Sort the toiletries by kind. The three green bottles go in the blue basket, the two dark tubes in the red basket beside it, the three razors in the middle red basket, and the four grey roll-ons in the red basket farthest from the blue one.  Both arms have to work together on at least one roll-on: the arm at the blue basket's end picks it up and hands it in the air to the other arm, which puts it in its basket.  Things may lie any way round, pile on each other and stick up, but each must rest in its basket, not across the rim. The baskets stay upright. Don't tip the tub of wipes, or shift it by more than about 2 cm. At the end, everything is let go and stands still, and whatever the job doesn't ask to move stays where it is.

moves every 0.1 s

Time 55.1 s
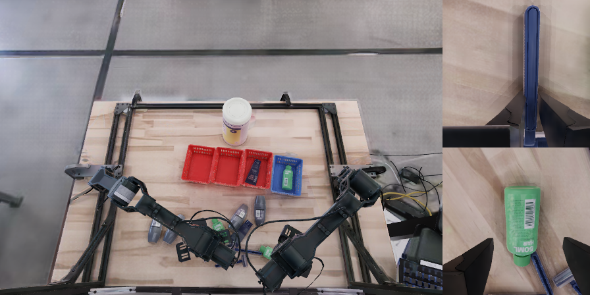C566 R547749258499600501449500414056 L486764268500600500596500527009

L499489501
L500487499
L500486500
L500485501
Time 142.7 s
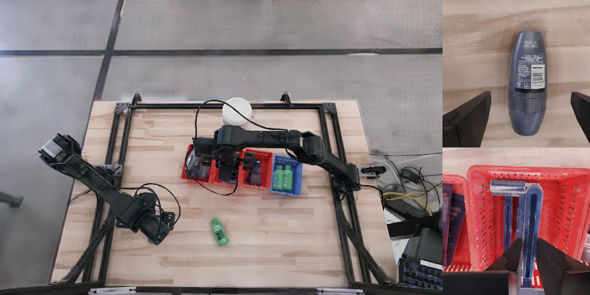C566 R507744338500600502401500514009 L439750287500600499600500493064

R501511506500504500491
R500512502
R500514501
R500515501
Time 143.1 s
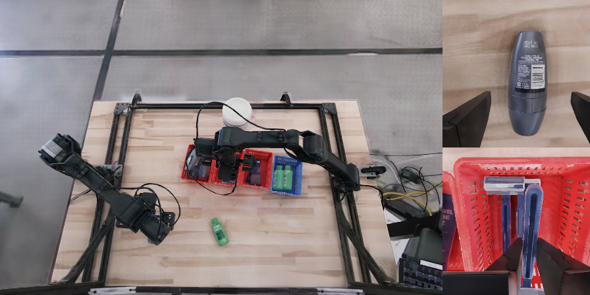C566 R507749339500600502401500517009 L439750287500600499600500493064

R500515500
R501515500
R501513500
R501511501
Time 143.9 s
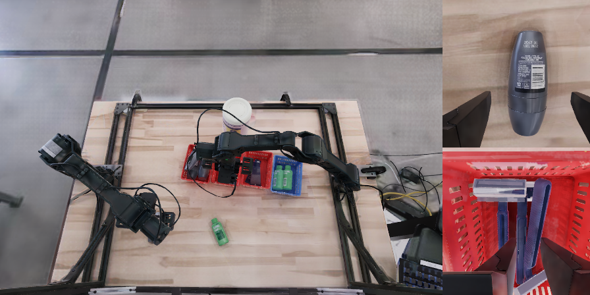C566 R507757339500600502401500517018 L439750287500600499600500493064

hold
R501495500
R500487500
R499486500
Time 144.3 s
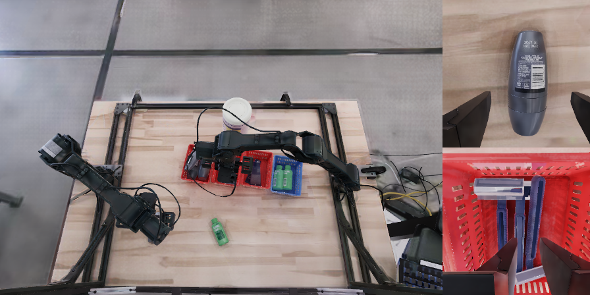C566 R506754339500600502401500517017 L439750287500600499600500493064

R501486500
R500486501
R501485500
R500484500
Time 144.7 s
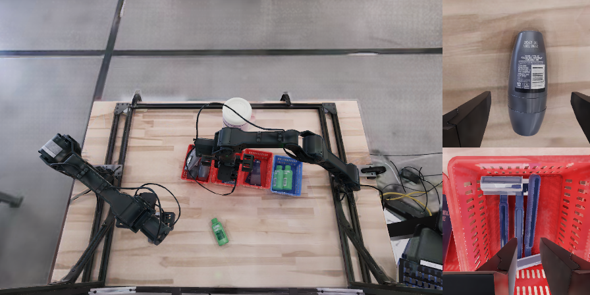C566 R506749339500600502401499517017 L439750287500600499600500493064

R501485499
R500485500500500500539
R501486501500500500539
R501486500500500500527
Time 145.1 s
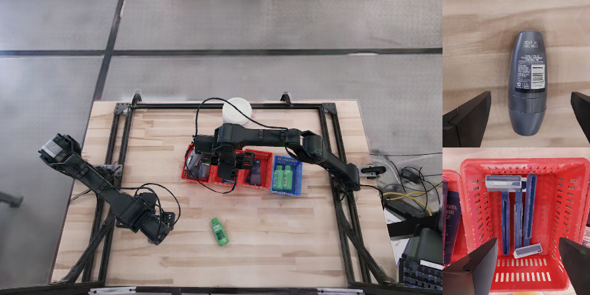C566 R506743339499600502401499517052 L439750287500600499600500493064

R501493500500500500507
hold
hold
hold
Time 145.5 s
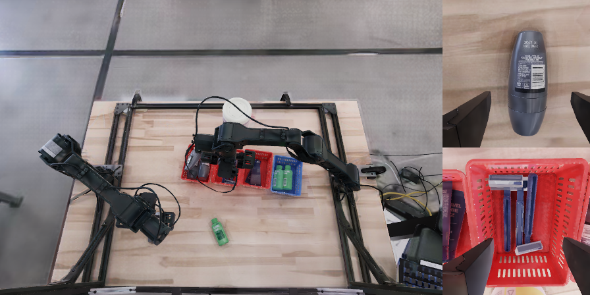C566 R507742339500600502401500517056 L438750287500600499600500493064

hold
R496502488500496500500
R486505456500487503500
R479509415500476507500
R482512385500468508500
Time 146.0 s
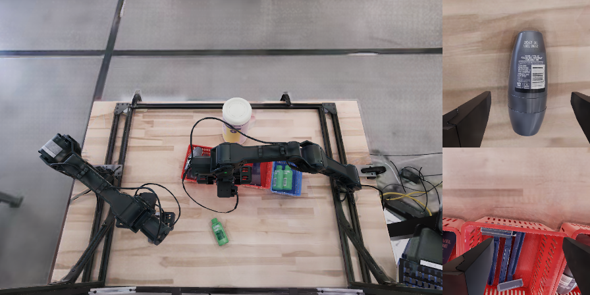C566 R501744317494600502400494495056 L438750287500600499600500493064

R492513376499466508500
R503510389498470508500
R508507428499481505500
R503503471500492502500
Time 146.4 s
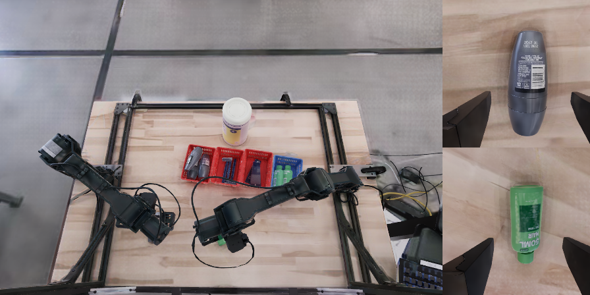C566 R501748279485599495409485461056 L438750287500600499600500493064

R500500496
hold
hold
hold
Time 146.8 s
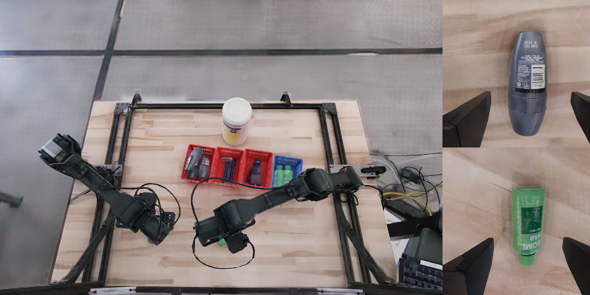C566 R501748280486599496409486461056 L438750287500600499600500493064

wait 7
R498505498501501501500 L501504500500501500500
R496511498503501501500 L501508500
R496514497505501501500 L500510500
R495515498505501501500 L500510500500501500500
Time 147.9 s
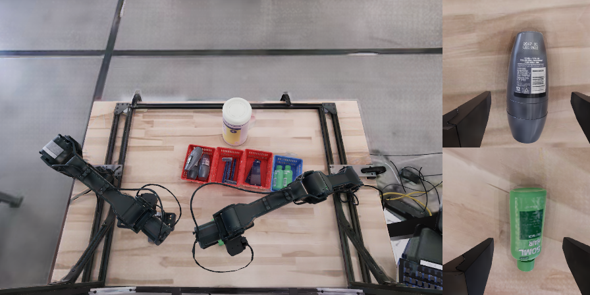C566 R500753279485599501409486460056 L439753287500600499600500492064

R495513497505501501500 L500510499
R496513499503501500500 L500512499500502500500
R497513499501500499500 L501513499
R498515501501500498500 L500515500
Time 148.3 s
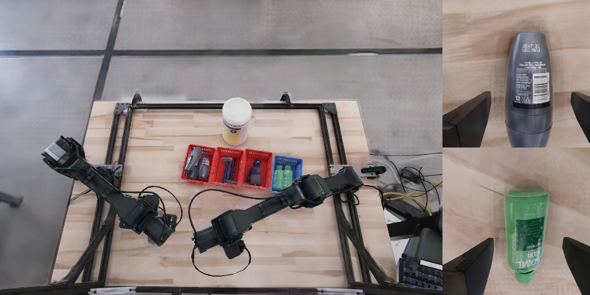C566 R499758279485599505409488461056 L439757286500600499599500490064

R498513501 L500512500500501500500
R498510500 L500510500
R499510500 L500509500
R499508500 L500508500
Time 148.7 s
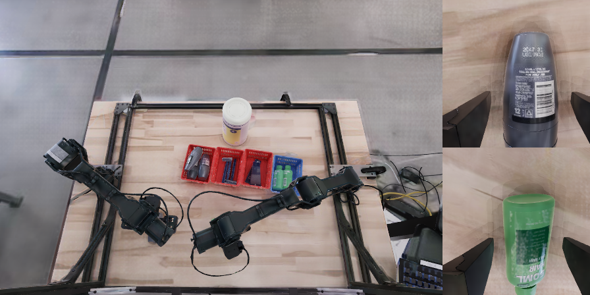C566 R498762279486599505409489461056 L439761286500600499599500489064

R499506500 L500506500
R500502500500500499467 L500503500500500500466
R499501500500500499467 L499502500500500500466
R500501500500500500478 L499501500500500500477
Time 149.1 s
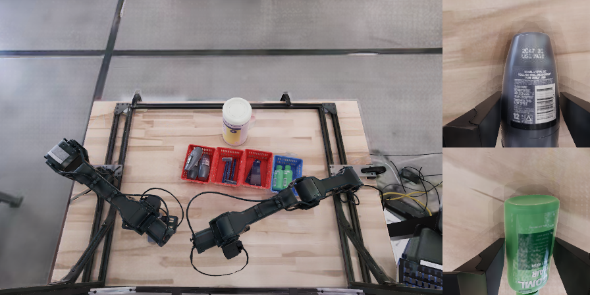C566 R498763279486599506409490461037 L439762286500600499599500489044

R500501500500500500486 L499501500500500500486
R500494500499500501486 L499495500501501501486
R499488500499500503486 L500489500501500500486
R500487500499500503490 L501486500
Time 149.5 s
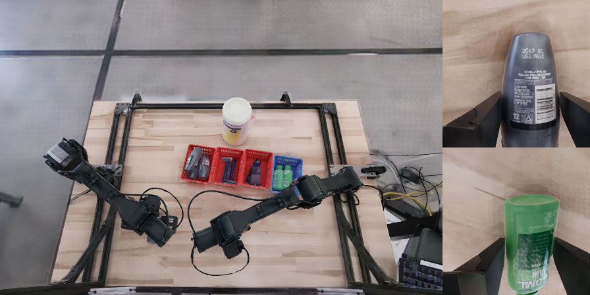C566 R498761279485599505409488461037 L439760286499600500599501489044

R500486500 L499487501
R500485500499500502490 L500486500
R500484500 L500486500
R501485499 L500486500
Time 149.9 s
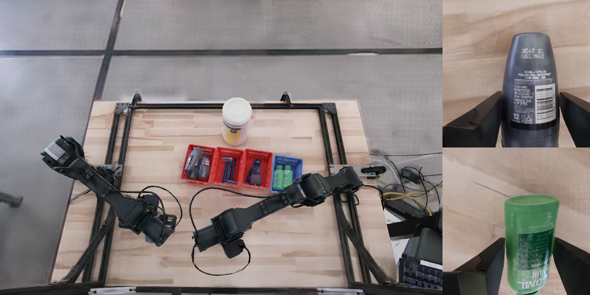C566 R498755279482598504409485461037 L439755286499600500599500489044

R500485499499500502490 L501486500
R500485500 L500486500
R500485500499500503490 L500486500
R500484500499500503490 L500486500
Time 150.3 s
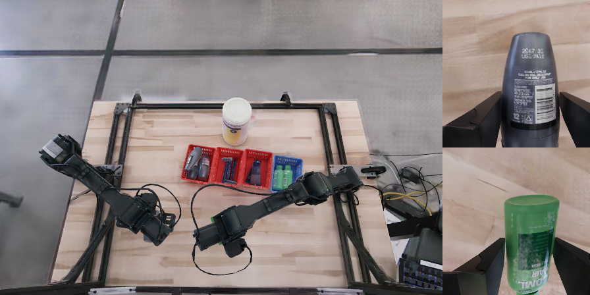C566 R498749279480598503410482461037 L439749286499600500599501489044

R501485500499500502490 L500486500
R500485500499500502490 L500486500
R499491500 L500492500
R499496500 L500497500
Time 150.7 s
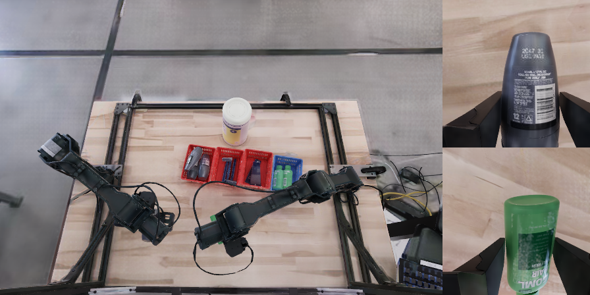C566 R498745279477597502410480461037 L439745286499600500599501489044

hold
hold
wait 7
R501499502
R505498508500502500490
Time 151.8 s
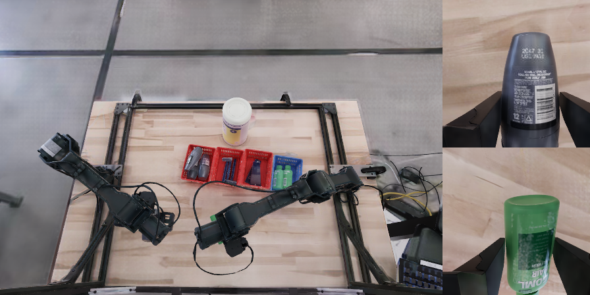C566 R498744279477597502410480461037 L439745286500600500599500489044

R510495518500505499490
R515494527500507497490
R521493533501508496490
R527492539501510496490
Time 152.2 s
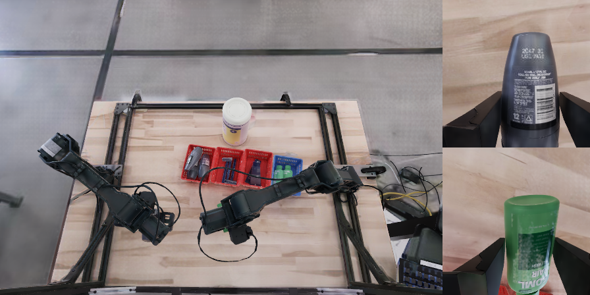C566 R505741290481598504406483470037 L439745286500600500599500489044

R534493543501512496490
R540495545500513495490
R546497545500513495490
R551499543500513495490
